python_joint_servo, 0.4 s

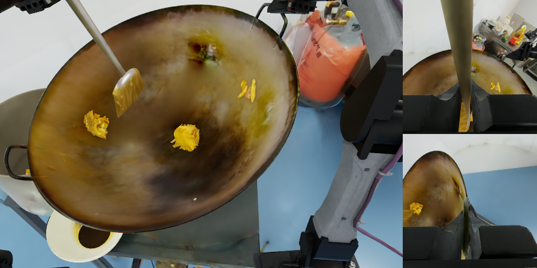R joints -8 108 117 -40 -37 2, 505 -276 1098, 76 50 -41, 39 -86 -34, 8. L joints -13 77 80 -1 20 -24, 404 147 1191, 84 -54 4, -51 -76 39, 12. Camera -142 -40 1418, 63 -8 -77, -8 -100 4
right.servo_j([-0.138, 1.882, 2.047, -0.696, -0.648, 0.039])
right.gripper.move(0.008)
left.servo_j([-0.220, 1.337, 1.396, -0.019, 0.357, -0.417])
left.gripper.move(0.012)

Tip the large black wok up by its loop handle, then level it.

right.servo_j([-0.130, 1.888, 2.030, -0.700, -0.673, 0.046])
right.gripper.move(0.000)
left.servo_j([-0.216, 1.382, 1.078, 0.461, 0.591, -0.723])
left.gripper.move(0.000)
